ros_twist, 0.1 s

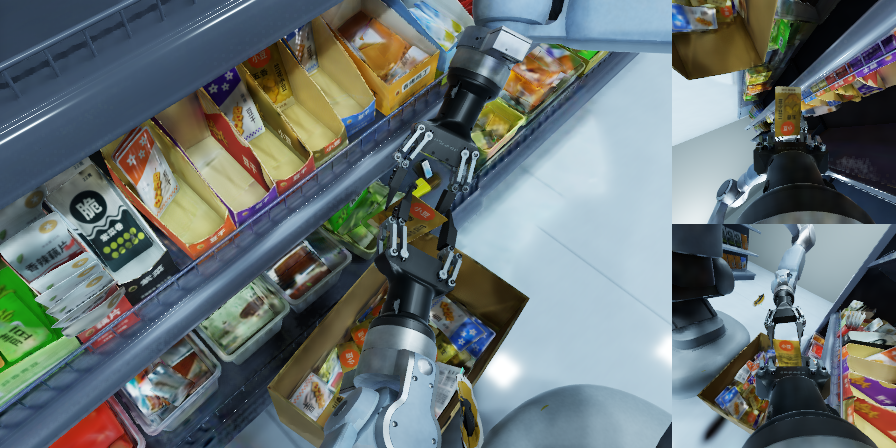R 440 -46 589, -22 79 -57, 83 45 32, 60. L 419 -51 626, 52 -85 -9, 79 44 43, 56. Camera 228 291 1179, 38 -37 -85, -69 -72 0

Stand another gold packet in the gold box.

right_twist: {linear: {x: 0.000, y: 0.000, z: 0.000}, angular: {x: 0.00, y: 0.00, z: 0.00}}
right_gripper: {position: 0.070}
left_twist: {linear: {x: 0.000, y: 0.000, z: 0.000}, angular: {x: 0.00, y: 0.00, z: 0.00}}
left_gripper: {position: 0.050}
